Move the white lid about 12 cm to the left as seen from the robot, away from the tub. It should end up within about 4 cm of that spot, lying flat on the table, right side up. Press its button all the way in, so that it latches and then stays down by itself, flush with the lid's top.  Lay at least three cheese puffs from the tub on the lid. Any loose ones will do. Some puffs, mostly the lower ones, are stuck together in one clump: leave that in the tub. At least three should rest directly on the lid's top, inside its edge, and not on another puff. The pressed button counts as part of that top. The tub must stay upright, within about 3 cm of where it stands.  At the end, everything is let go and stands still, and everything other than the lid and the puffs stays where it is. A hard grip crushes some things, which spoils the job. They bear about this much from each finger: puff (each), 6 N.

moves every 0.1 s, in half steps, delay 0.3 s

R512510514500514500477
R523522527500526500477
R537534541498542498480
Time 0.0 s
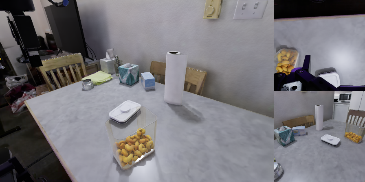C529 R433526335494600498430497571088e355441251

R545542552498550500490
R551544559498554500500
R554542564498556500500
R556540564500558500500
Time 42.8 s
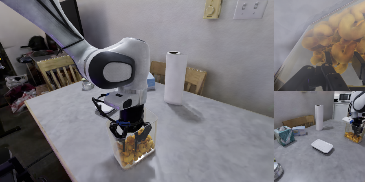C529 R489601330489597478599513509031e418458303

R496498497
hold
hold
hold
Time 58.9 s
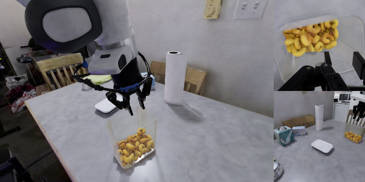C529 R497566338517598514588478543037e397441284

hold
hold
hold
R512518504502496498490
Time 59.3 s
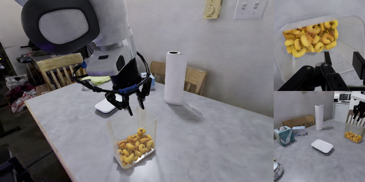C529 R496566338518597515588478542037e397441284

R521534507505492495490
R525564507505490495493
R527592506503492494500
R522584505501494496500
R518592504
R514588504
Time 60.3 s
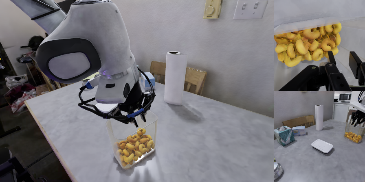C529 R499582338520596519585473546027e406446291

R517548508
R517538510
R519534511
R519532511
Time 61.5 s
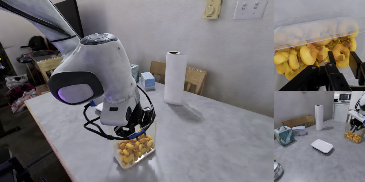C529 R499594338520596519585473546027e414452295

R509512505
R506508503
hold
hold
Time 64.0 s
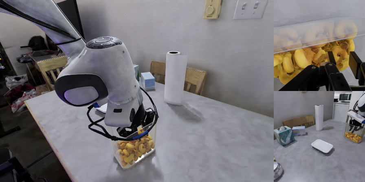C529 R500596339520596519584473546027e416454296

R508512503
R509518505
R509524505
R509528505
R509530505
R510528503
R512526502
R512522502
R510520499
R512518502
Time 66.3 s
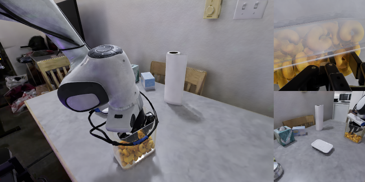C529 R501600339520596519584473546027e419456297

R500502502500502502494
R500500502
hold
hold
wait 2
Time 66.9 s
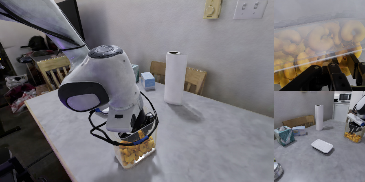C529 R501600339521596519584473546021e419456297

hold
hold
hold
R494496497
R493494493
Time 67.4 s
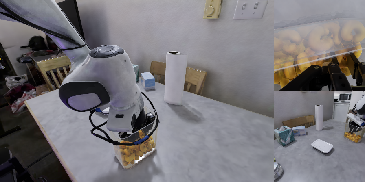C529 R501600339520596519585473546021e419456297

R491490491
R491486489
R491478489
R491472489
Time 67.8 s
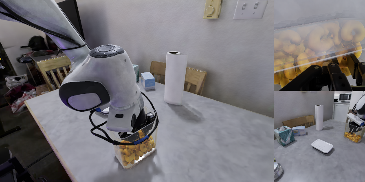C529 R501600339520596518585474546021e419456297

R491464493
R493456495
R494448497
R494444497
R493454495
R493464493
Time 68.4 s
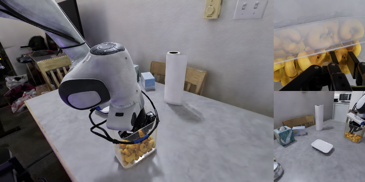C529 R501598339519596518585474545021e417455297

R491474489
R490480487
R490482487
R490480487
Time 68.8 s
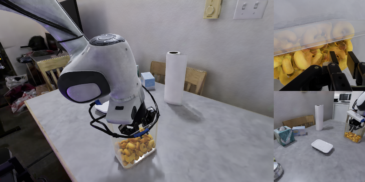C529 R501595340520596519586474544021e415453297

R489482489
R489484490
R491490493
R495496495
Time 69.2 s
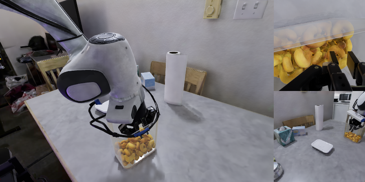C529 R501594340520596519585474545021e415453296

hold
R502504500
R506504501
R506504501
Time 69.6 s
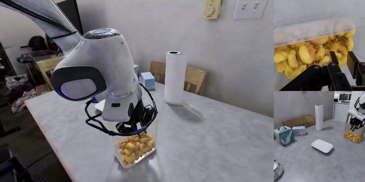C529 R499592339520596519585474546021e413451295

R506504503
R506504503
R505504505
R505504505
R505504505
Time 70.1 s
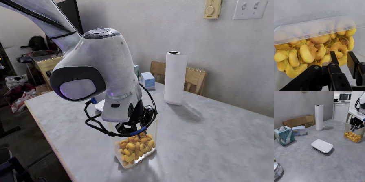C529 R500592338520596518585474546021e413451295

R505504505
R505504505
R503504504
R503504504
R502502502
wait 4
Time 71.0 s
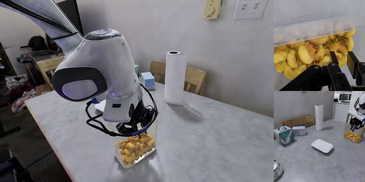C529 R500593339520596518585474546021e414452295

hold
R501506504502510500506
R505512507502520500506
R507516509504526501500
R507514509502522500500
R511516508502524498500
R513516506502526498500
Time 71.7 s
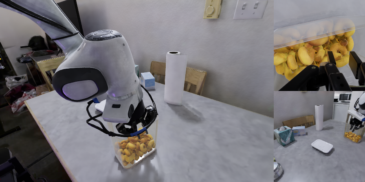C529 R500593339519596518588475540027e414452296

R515516506502530498500
R515514506503526496500
R514510504503518496500
R510506501503512496500
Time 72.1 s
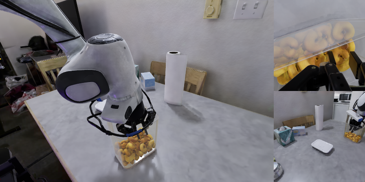C529 R500596340520597517592476530027e415453298

R510502499501508496500
R508498499501506496500
R508498499501506496500
R506500501
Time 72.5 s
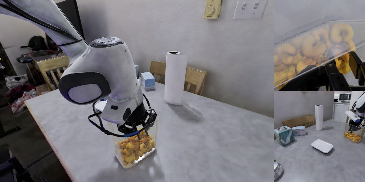C529 R501597341520597516594476524027e415455300

hold
hold
hold
hold
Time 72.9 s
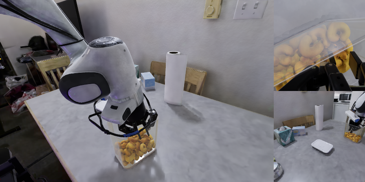C529 R502597341522596516594475522027e415455300

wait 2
R502504500
R502508500500498500500
R502514500
R500516500
R500518500
R498516502
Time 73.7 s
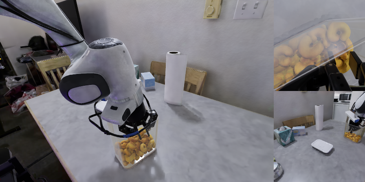C529 R502597341522596516594474521027e415455301

R497512504
R496510503
R496506503
R496504501502494500500
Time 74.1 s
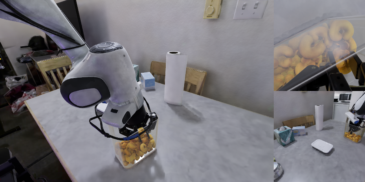C529 R502600340523596515594474521027e416456302

R496500501502494500500
hold
hold
hold
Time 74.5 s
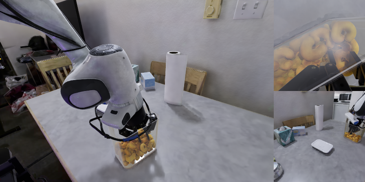C529 R502601340523596515594474521027e417457302

hold
hold
hold
hold
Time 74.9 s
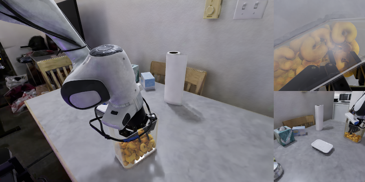C529 R502601341522596516594474522027e417457302

hold
hold
hold
hold
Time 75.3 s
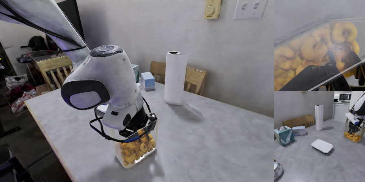C529 R502601341522596517594474523027e418457301

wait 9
R496502497
hold
hold
hold
hold
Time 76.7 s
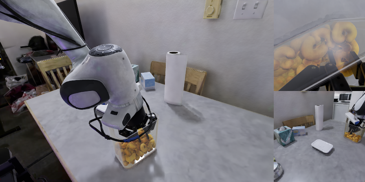C529 R502600340522596517594474523027e417457301

hold
R502502500
R502502502
hold
hold
R502502502500498500495
R502502502500498500495
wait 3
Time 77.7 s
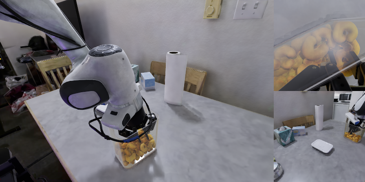C529 R501600340522596516594474523022e417457301

hold
hold
hold
hold
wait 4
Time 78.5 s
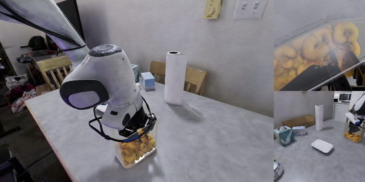C529 R501601341522596517594474524022e417457301

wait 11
R498500498
R496500497
R496500497
R497498496
R495498495
R495496495
R497494496
R497494496
R499492496
R499490496
R499490496
R499490496
R499490496
R499490496
R497490496
R497490496
R497492496
R497494496
R494496497
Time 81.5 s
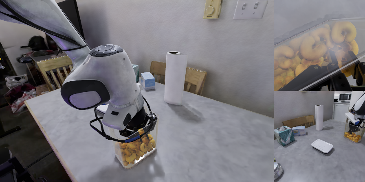C529 R502600341522596517594474523022e418457301

R494500497
R494502497
R494502497
R496502499
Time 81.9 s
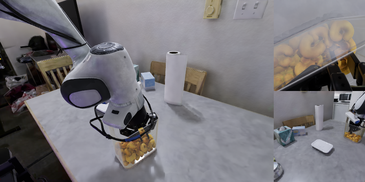C529 R502599340522596517594474523022e417456300

hold
hold
hold
hold
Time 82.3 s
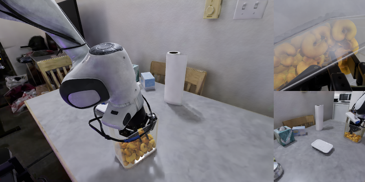C529 R501600340522596517594475524022e417456300

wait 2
R502500498500502498507
R502500500500502498507
R502500500500502498505
hold
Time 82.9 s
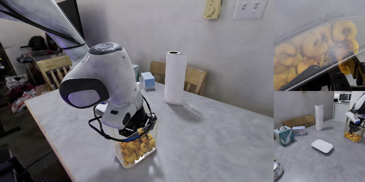C529 R501599340522596517594475524024e417456300

hold
hold
hold
hold
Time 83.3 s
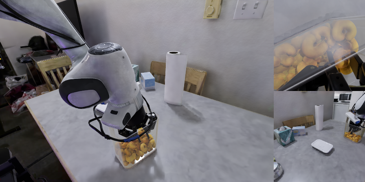C529 R502599340522596517594474524029e417456301

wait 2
R502502502
R503502504
R503504504
R503506504500502500500
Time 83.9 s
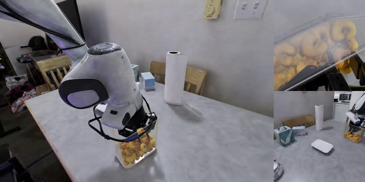C529 R502599340523596517594474523029e417456301

R503508504
R506508503
R506510503
R506510501
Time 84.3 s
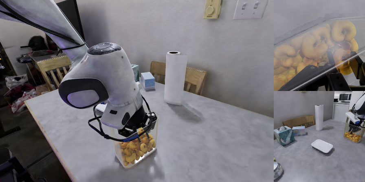C529 R501599340523596517594474523029e417456301

R506510501
R506510501
R506510501
R506510501
R506508501
R506506503
R505504505
R505502505
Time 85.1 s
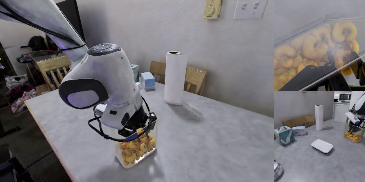C529 R501600340523596516594474522029e417456301

R504502503
hold
hold
hold
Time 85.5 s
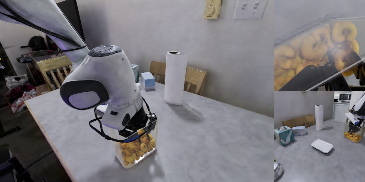C529 R502601341523596516594474522029e417457301

hold
hold
hold
R500498498
R501498496498500498500
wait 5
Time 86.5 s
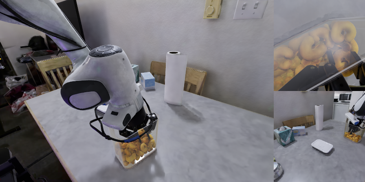C529 R502601341523596516594473522029e417457302

hold
R498500498498500500493
R496500499500500500493
R496500499500500500495
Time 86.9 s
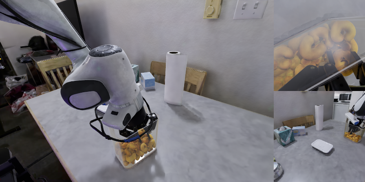C529 R503601340524596516594473522029e417457302

R496500499
R496500499
R496500499
hold
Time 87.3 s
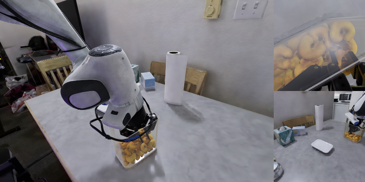C529 R503600340524596516594473522022e417457302

hold
hold
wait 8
R500496498
R500496498
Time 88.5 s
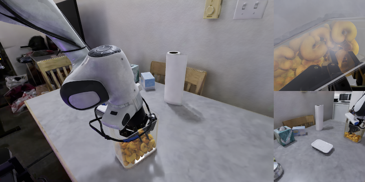C529 R502601340524596516594473522022e417457302

R500494500
R500494500
R500494500
R498494498
R498494498
R498494498
R498496498
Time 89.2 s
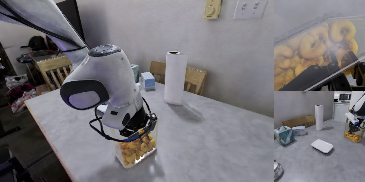C529 R503600340524596516594473522022e417457302

R498498498
hold
hold
hold
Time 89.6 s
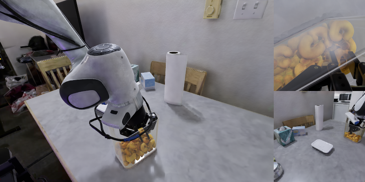C529 R503600340525596516593472522022e417457302

R498500498500500502505
R498500498500500502505
hold
hold
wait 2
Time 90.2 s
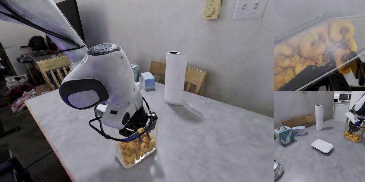C529 R502600340524596516594473522027e417456302

hold
hold
hold
hold
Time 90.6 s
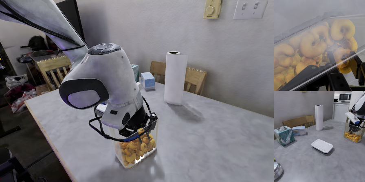C529 R502600340524596516594473522027e417456301

R502496500498496500500
R502490500498492498500
R502488498496484497500
R502486498494478497500
R501490496494476497500
R501494494494476497500
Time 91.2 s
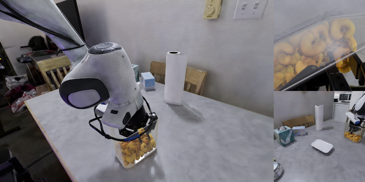C529 R503599340524596516593473524027e416456301

R501498494496482497500
R501500494498488498500
R499500496500490500500
R498500498500492500500
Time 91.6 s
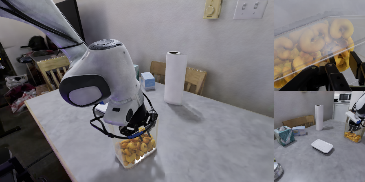C529 R503598340523596515590473533027e416455300

R498500502500494500500
R497500504
R497500506
R497500504
